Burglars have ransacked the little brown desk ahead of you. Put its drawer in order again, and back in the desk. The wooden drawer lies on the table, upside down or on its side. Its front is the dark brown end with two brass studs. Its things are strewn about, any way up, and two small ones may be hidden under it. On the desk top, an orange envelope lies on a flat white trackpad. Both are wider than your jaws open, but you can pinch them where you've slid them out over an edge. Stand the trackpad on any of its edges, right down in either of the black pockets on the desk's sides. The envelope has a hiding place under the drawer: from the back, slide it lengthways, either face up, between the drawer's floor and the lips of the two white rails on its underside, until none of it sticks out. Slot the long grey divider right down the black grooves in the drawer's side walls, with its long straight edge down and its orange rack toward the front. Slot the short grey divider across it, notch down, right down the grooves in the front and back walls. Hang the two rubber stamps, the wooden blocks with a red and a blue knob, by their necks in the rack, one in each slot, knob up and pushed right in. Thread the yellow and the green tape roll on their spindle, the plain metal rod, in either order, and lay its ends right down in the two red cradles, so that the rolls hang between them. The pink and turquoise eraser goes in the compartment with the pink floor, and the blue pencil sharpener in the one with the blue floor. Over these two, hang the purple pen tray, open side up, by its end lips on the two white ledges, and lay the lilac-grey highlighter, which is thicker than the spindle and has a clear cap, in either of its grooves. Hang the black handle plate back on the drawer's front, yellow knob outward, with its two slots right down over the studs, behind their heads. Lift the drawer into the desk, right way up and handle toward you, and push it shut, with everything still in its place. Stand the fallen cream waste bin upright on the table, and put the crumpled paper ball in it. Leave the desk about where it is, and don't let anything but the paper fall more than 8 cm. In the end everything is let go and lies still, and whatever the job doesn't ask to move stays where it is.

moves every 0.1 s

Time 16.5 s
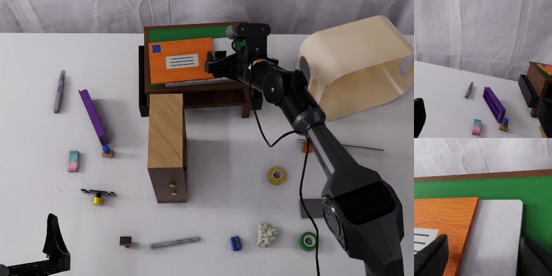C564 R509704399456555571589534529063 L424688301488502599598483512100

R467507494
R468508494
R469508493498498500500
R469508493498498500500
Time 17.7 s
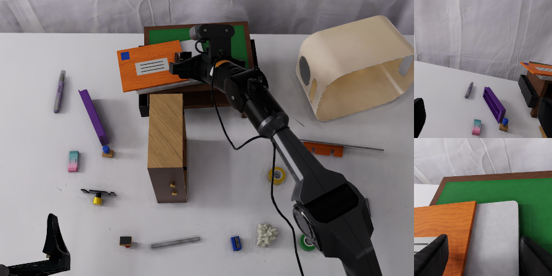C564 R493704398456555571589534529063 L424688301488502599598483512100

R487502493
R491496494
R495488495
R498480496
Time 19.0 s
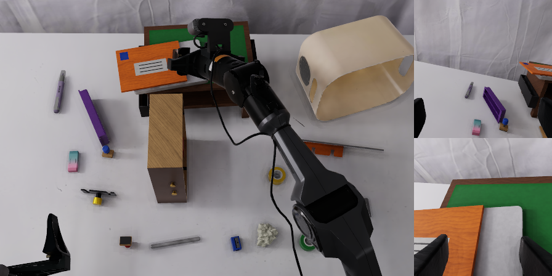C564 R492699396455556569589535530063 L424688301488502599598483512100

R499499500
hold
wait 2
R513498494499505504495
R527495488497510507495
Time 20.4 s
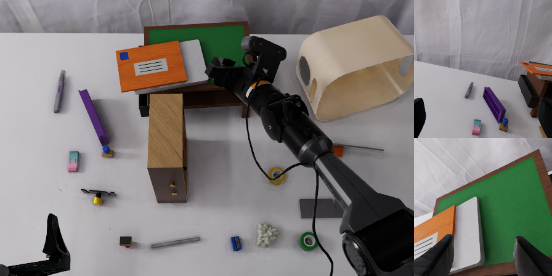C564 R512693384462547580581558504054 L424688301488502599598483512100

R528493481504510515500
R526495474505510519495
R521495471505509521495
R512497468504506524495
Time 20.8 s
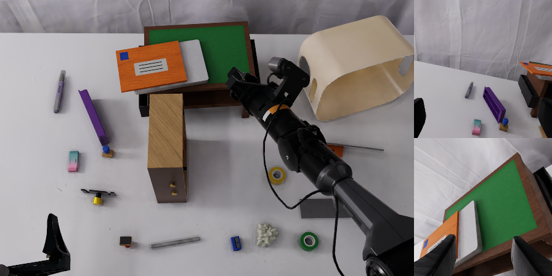C564 R519691374463536586568573499049 L424688301488502599598483512100

R504499467504502523500
R493501464504498523500
R486503463503496523500
R479504462502493522495
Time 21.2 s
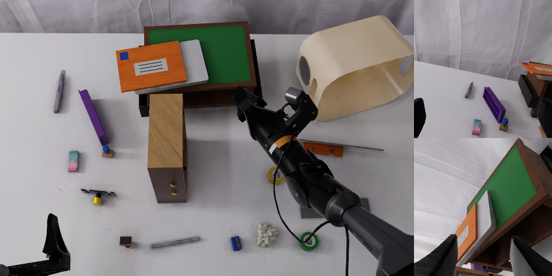C564 R518691363456522587547589501046 L424688301488502599598483512100

R476505463501492521495
R482503474501493514500
R480505475499492513500
R476507472498491515500
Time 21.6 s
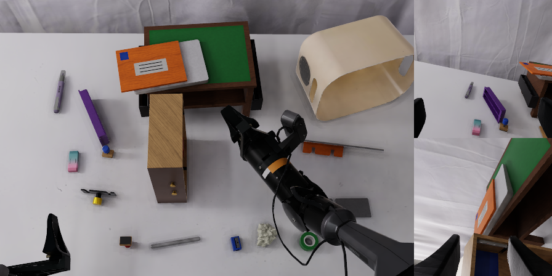C564 R511692354446513583529596504042 L424688301488502599598483512100

R481507476498492512500
R479509476498491511495
R479512478497491510495
R479513478496491510500
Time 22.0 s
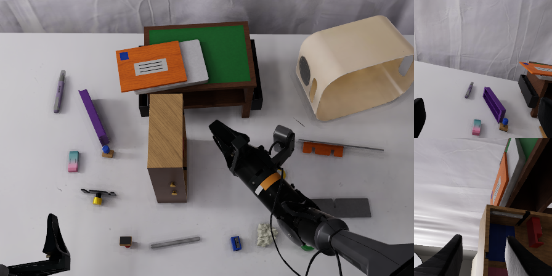C564 R504692346438506578515599504038 L424688301488502599598483512100

R485511484497493507500
R488510486497494506500
R489510487497495505500
R489511488497495504500
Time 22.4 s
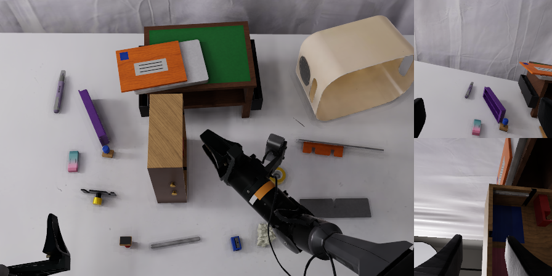C564 R501693343434502575507600503038 L424688301488502599598483512100

R490511489497495504500
R492510490497496503500
R492510491497496503500
R492510491497496502500
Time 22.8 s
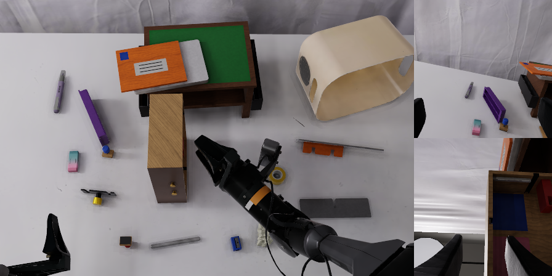C564 R498694340431500572502600502038 L424688301488502599598483512100

R493510491497496502500
R495510492498497501500
R497509494
R498509496
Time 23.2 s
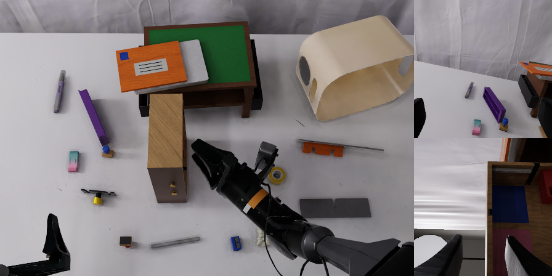C564 R496694338429499571499600501038 L424688301488502599598483512100

R499509497
R499509497
R499509498
R499507498
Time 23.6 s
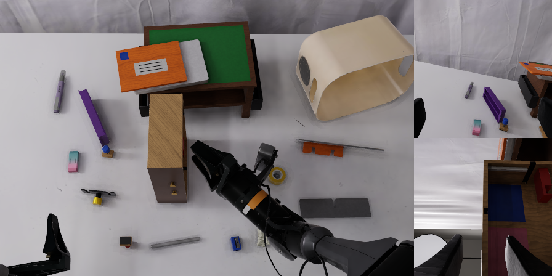C564 R496695338429500570500600500038 L424688301488502599598483512100

R500504498
hold
hold
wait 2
R494499506
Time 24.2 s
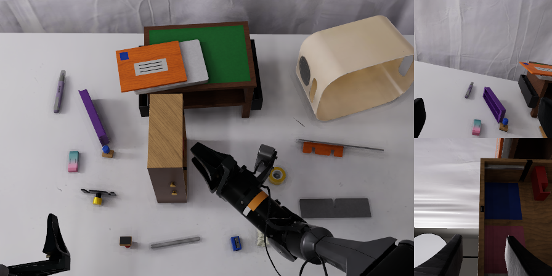C564 R496696337429501570500600499038 L424688301488502599598483512100

R488499512
R483497517
R482496519500499501500
R488497513
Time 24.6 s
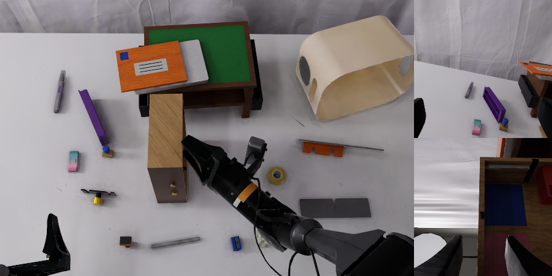C564 R491696342428500569500600499038 L424688301488502599598483512100

R489498512
R489498512
R488497512
R492497509
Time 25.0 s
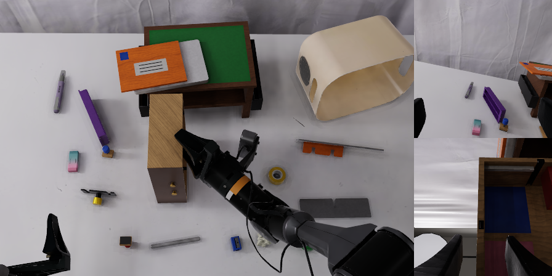C564 R488696345428500569499600499038 L424688301488502599598483512100

R493497507
R493497508
R492497509
R492497509
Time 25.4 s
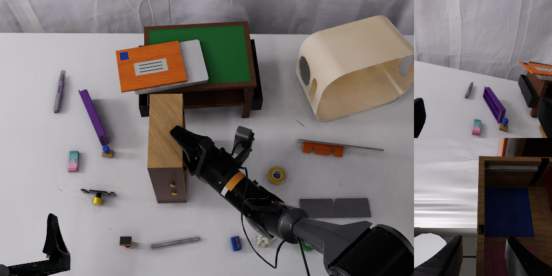C564 R486696347427500569499600499038 L424688301488502599598483512100

R493497509
R494497507
R496497505
R498496504
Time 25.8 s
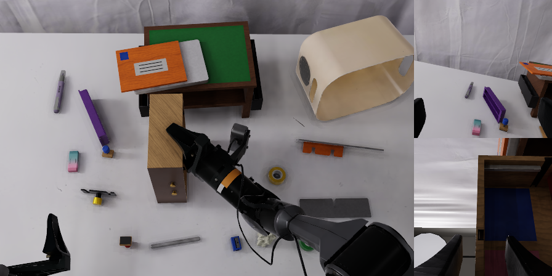C564 R484697348427500569500600499038 L424688301488502599598483512100

R499496504
R499497503
R499497502
R500498502
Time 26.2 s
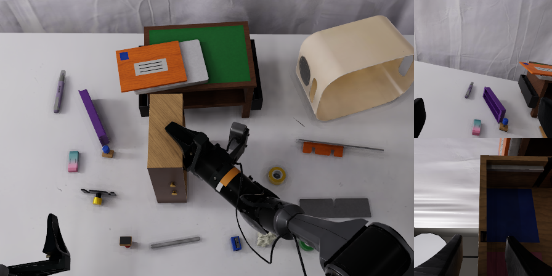C564 R484696348427500569500600499038 L424688301488502599598483512100

hold
hold
R501499501501500500462
R501500500501500500462
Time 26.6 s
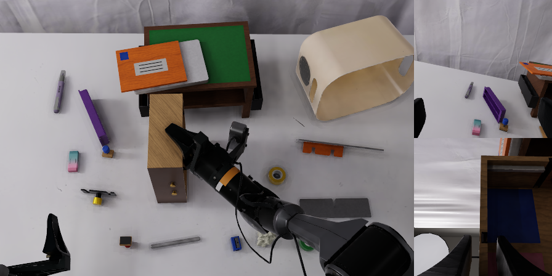C564 R484696348427500569500600499014 L424688301488502599598483512100

R500500500501500500478
R500501500500500500495
R500501500500500500495
R500501500500500500495
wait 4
R501491500 L497491505499499508495
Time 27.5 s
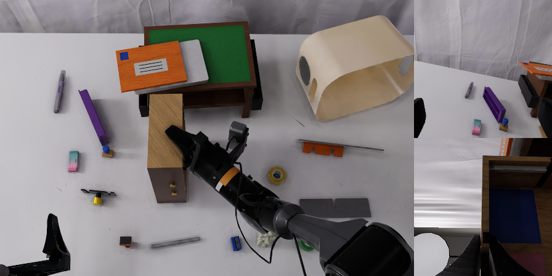C564 R483696348427500569500600500006 L424688301488502599598483512099

R501482500 L495483510498498516495
R501475499 L493474515498498523493
R501468499 L493470518499498526495
R508466491505497498495 L495471521499499526493
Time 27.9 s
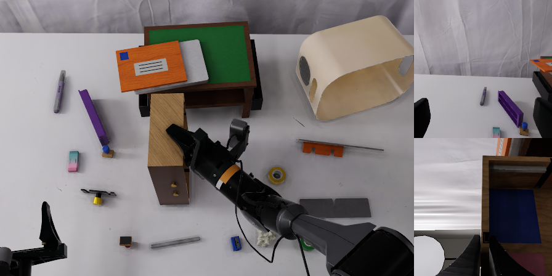C564 R484694348428505569504600496006 L422681306485503599599506514091

R515463483510495495495 L496472523499499526495
R524464475515493492495 L498475525499501525493
R530467471518492490495 L500476526499502525494
R523471477516493493495 L501482520500502518500
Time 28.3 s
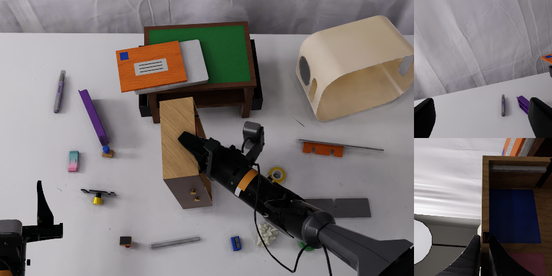C564 R491690341424508564516599505006 L422674314486502599593533513082

R523473476517492492495 L503484522500503518495
R525472472519491491495 L504484526500503520495
R520473478517493494495 L503487520500503516500
R520475477518492493495 L504487523501503518495
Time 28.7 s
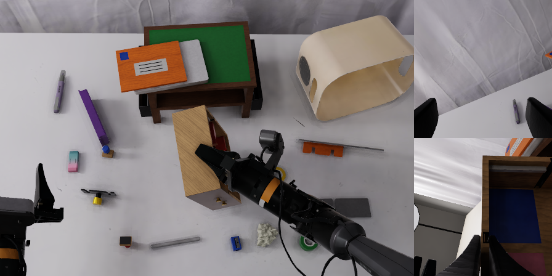C564 R498688335420511559526595517006 L422671320488501599587549510078

R523476475519491491495 L506488529500505519495
R527479472521490488495 L508489536500506523492
R526481471522489487495 L511490538500508524494
R524486473522489487495 L513494539500509524493
